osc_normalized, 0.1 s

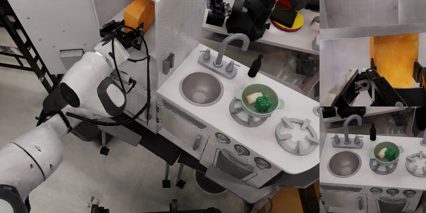R 867 1 471, 90 -42 -13, 43 90 5, 52. Camera 199 -70 1064, 51 -1 -86, -2 -100 0

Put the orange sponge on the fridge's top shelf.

[-0.010, -0.007, 0.001, 0.000, 0.000, 0.000, -1.00]
